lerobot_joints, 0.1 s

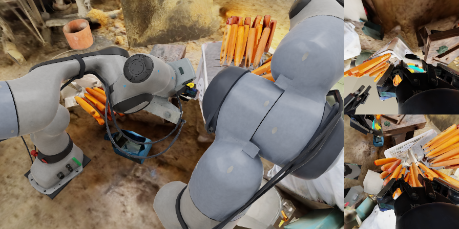R joints -13 9 7 -92 23 93 70, 580 -265 386, -8 43 -90, 98 19 0, 53. L joints 11 -48 -63 -150 -23 150 -41, 367 -33 304, 62 0 -78, -8 99 -7, 63. Camera -156 -339 958, 50 35 -79, 57 -82 0
{"right_j1.pos": -12.8, "right_j2.pos": 8.6, "right_j3.pos": 6.7, "right_j4.pos": -92.4, "right_j5.pos": 23.1, "right_j6.pos": 92.7, "right_j7.pos": 70.0, "right_grip.pos": 60, "left_j1.pos": 11.1, "left_j2.pos": -48.0, "left_j3.pos": -63.0, "left_j4.pos": -149.7, "left_j5.pos": -23.1, "left_j6.pos": 149.8, "left_j7.pos": -41.1, "left_grip.pos": 72}

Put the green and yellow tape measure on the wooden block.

{"right_j1.pos": -12.8, "right_j2.pos": 8.6, "right_j3.pos": 6.7, "right_j4.pos": -92.3, "right_j5.pos": 23.1, "right_j6.pos": 92.7, "right_j7.pos": 70.0, "right_grip.pos": 59, "left_j1.pos": 11.4, "left_j2.pos": -48.3, "left_j3.pos": -58.8, "left_j4.pos": -152.0, "left_j5.pos": -20.8, "left_j6.pos": 149.0, "left_j7.pos": -35.9, "left_grip.pos": 26}
